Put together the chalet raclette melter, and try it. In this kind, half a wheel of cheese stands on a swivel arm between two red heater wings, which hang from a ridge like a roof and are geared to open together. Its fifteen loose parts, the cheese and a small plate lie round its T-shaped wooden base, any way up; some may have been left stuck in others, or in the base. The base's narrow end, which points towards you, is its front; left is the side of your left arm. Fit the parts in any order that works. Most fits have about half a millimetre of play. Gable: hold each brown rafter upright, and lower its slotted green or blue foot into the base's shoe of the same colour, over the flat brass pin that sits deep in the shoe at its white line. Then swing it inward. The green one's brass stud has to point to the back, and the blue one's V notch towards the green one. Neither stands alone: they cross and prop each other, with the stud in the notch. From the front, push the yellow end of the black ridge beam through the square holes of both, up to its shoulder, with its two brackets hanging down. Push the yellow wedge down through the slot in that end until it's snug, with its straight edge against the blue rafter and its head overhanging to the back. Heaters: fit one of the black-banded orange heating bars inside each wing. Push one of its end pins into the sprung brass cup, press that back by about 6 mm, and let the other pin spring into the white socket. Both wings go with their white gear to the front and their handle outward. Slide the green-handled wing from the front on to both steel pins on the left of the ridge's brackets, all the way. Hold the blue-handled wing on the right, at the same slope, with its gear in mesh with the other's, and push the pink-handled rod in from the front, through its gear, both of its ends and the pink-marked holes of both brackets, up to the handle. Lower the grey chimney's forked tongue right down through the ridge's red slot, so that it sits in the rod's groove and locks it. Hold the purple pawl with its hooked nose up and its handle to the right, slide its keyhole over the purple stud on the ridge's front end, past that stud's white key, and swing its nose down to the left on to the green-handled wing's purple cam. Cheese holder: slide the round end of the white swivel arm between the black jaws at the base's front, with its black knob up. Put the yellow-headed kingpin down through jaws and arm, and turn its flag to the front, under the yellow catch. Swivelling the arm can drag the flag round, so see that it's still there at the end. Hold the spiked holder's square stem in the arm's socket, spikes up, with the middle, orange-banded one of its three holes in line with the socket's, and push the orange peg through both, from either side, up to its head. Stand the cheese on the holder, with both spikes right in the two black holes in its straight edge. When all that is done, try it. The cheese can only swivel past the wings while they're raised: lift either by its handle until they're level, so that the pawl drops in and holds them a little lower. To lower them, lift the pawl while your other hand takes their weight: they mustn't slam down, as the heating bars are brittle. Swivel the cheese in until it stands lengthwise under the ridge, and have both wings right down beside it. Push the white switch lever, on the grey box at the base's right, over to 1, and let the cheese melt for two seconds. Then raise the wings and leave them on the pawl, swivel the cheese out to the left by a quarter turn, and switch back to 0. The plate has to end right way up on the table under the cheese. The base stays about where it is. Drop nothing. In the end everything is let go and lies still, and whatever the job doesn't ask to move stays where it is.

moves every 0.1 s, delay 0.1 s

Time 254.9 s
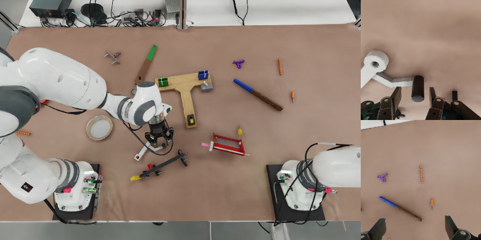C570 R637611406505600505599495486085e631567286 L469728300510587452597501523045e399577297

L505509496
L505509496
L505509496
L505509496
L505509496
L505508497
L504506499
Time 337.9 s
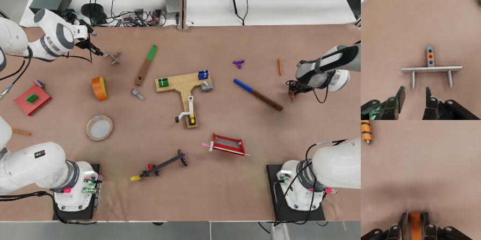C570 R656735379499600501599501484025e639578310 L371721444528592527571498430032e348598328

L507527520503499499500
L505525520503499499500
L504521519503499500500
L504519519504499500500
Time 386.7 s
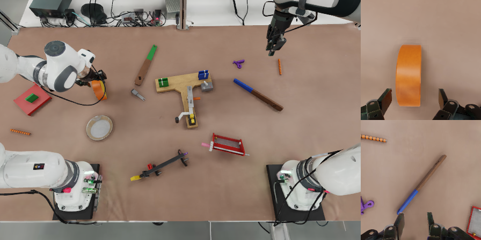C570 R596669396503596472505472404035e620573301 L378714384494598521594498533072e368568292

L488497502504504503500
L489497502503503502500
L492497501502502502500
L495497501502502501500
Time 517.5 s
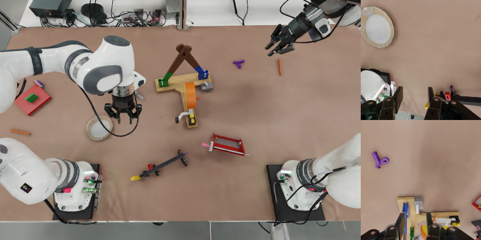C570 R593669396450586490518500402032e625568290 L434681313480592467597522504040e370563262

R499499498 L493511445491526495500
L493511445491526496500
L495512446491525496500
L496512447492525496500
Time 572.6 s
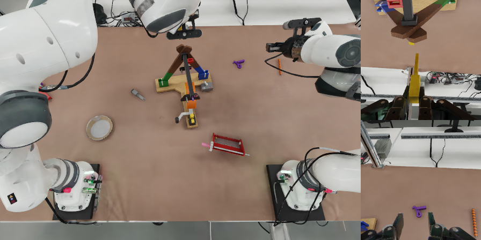C570 R594659397488569571599502515038e633564261 L492638410494581558401502488014e406579292

R500498503 L514527496497498497490
R501499503 L513528495497498497490
R501500502 L512530494498498497490
L512531493498498498490
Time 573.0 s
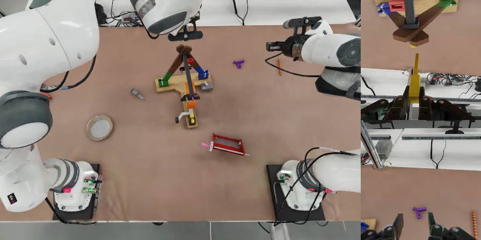C570 R594658397487568572599501516038e633564261 L493639409494581558401502487014e406579292

L511528495498499498490
L511524497499499497490
L510521500499499497490
L510520501499499497490
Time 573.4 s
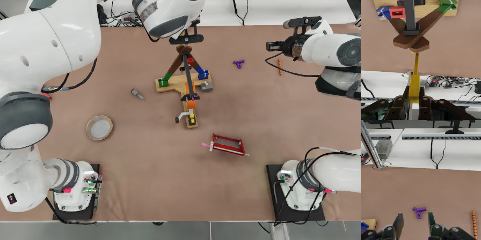C570 R594658398487568572599501516038e633564261 L494641407494582557401502487014e406579292

L509520501
L509520501
L509520501
L509520501
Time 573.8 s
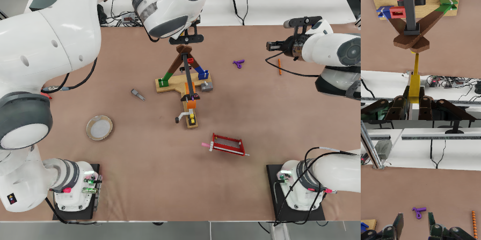C570 R594658398487568572599502516038e633564261 L494641407494582557401502487014e407579292

L509520501
L509518501
L507514501
L505508501
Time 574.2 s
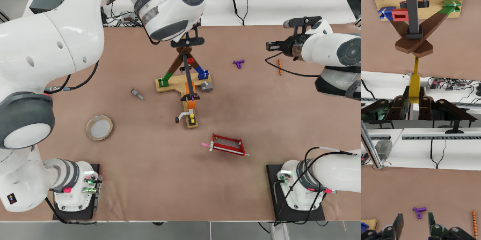C570 R594658398487568572599502516038e633564261 L495645407495582557401503486014e407579292

L503502500
L502500500
L502499500
L502499500
L502499500
L502499500
L502499500
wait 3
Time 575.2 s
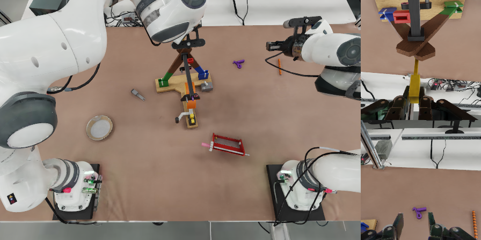C570 R594658398487568572599502516038e633564261 L496646407495582557401503486014e408580292

hold
hold
hold
hold
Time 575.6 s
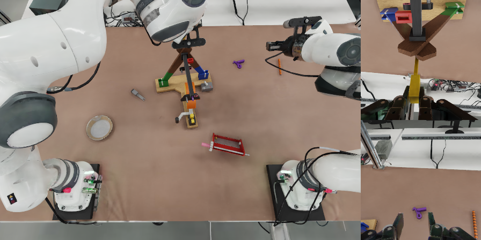C570 R594658398487568572599502516038e633564261 L496646407495583556401504486014e408580293

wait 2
L500504500
L500507500
L500509500
L500508501
L500507501
L500504501
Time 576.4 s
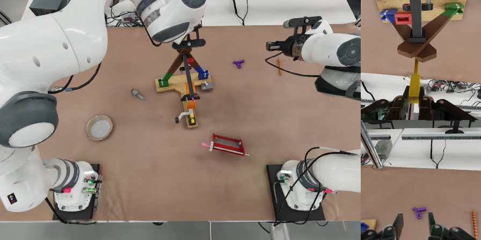C570 R594658398487568572599502516038e633564261 L496647407495583556401504486014e408580293

L500503500
L500503500
L500503500
L500503500
L500502500
L499503500
L499502500
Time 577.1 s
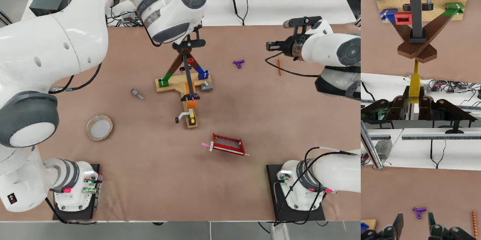C570 R594658398487568572599502516038e633564261 L496648407495583556401504486014e408580293

L499502500
L499502500
L499502500
L499502500
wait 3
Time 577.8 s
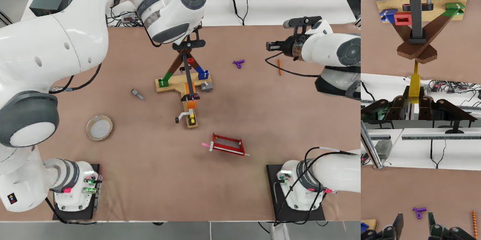C570 R594658398487568572599502516038e633564261 L496648407495583556401504486014e408580293

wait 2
L498499498500498501490
L498498497498497502490
L498498497498497502490
L498498497498497502490
L499498497499498501490
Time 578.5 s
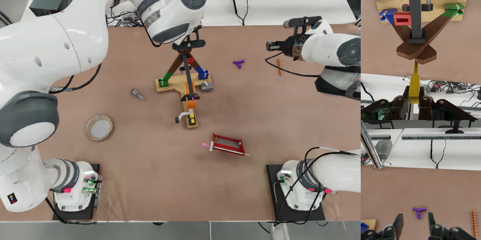C570 R594658398487568572599502516038e633564261 L496649407495583556401504485014e408580293

L500497498
L500497498
L500497498
L500497498
L500497498
L499497498
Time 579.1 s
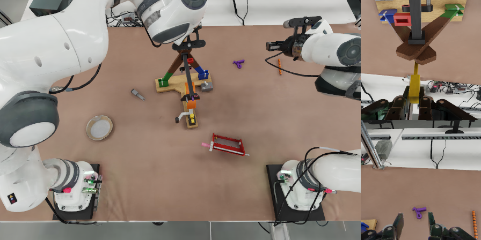C570 R594658398487568572599502516038e633564261 L496649407495583555401504485014e408580293

L500497499
hold
hold
hold
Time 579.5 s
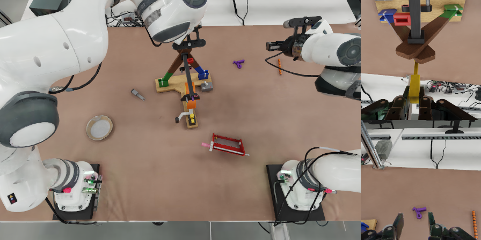C570 R594658398487568572599502516038e633564261 L496648407494583555401503484014e408580293

hold
L501502499
L501504499
L502506500501500501490
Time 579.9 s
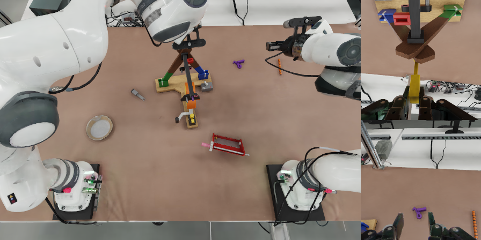C570 R594658398487568572599502516038e633564261 L495648407493583555401503484014e408580293

L502507500
L502509500
L502512500
L502511500
L501514500
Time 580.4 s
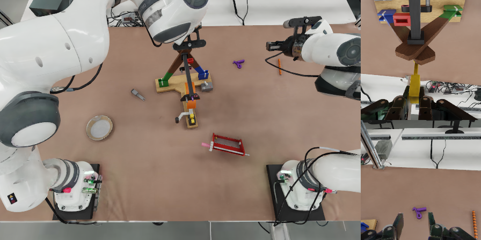C570 R594658398487568572599502516038e633564261 L495649407493583555401503483014e409581293

L501517500
L502518500
L500500500500500500490
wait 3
L500502500
L500503499
L500504499499500500490
L500505499
L500506499
L499507499
L499507499
L499507499
L500507499
L501507499
L502507499
L504507499
L504507499
L503508499
L502508499
L501508499
L501508499
L501508499
L501508499
L501508499
L501508499
L501508499
L501508499
L501508499
L501508499
L501508499
L501506499
L501503499
L500500500
L500497500
L500497500
L500497500
L500497500
L500497500
L500497500
L500497500
L500497500
L500497500
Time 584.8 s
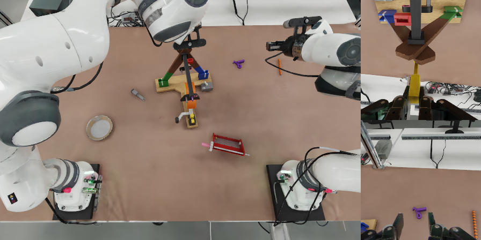C570 R594658398487568572599502516038e633564261 L495649407493584554402503482014e409581294

L501497500
L501498500
hold
hold
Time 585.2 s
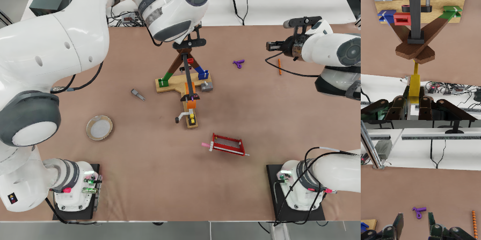C570 R594658398487568572599502516038e633564261 L495648407493584554401503483014e409581294

L501499499
L502499499
L501500499
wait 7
L501502499
L501503499
L501505499
L501507499
L501509499
L501512499
L501513499
L501516499
L501518499
L500500500
hold
